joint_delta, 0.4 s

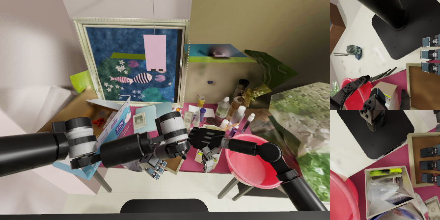R joints 95 -63 -91 -93 65 50 -50, 370 -177 120, -31 -26 -91, -89 -25 37, 114, tips -111 -40 144, -160 -172 130, -134 -193 130, -109 -213 123. L joints -135 -105 -28 58 -3 -118 51, 346 -51 165, -30 -81 -51, -27 58 -77, 114, tips -111 42 144, -160 174 129, -135 195 129, -109 215 122. Torso joints 38. Base. Camera 43 0 842, 68 -1 -74, -1 -100 0

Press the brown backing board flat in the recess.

done
